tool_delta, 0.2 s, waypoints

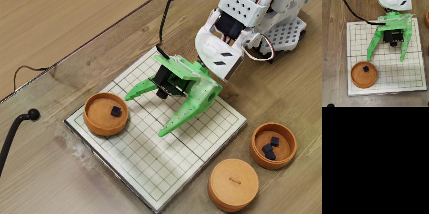R -4 503 236, -58 46 -67, 69 -16 -71, 60. Camera 567, 0 89 45, 100 0 0

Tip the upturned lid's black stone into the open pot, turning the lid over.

R495473512507484495510
